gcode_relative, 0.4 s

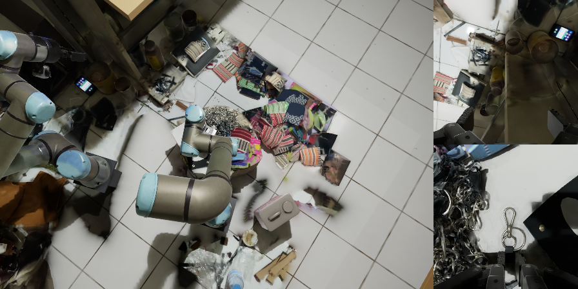R 322 -122 17, 0 0 -100, -99 16 0, 15. L 381 355 432, 49 -2 -87, 2 100 -2, 88. Camera -5 -314 1349, 22 7 -97, 30 -95 0

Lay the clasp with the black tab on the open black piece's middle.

T1 G91 G1 X-0.2 Y-0.1 Z4.7 A0.1 B0.0 C0.0 S0.0
